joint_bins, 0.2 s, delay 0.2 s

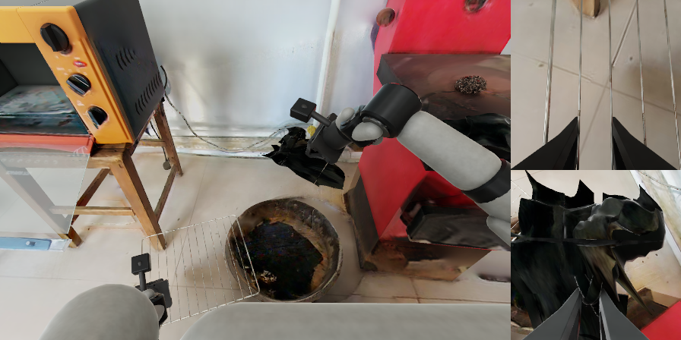R joints -27 39 -32 -131 11 74 -29, 534 -65 463, 45 35 -82, 81 -54 22, 14. L joints 45 17 22 -122 17 40 0, 326 352 138, 57 19 -80, 31 -95 -1, 26. Torso joints 141. Base. Camera 64 61 865, 71 2 -70, 1 -100 -1

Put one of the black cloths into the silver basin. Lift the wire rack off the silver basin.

162 98 133 142 122 129 154 0 125 121 128 139 120 122 124 0 128 128 128 128
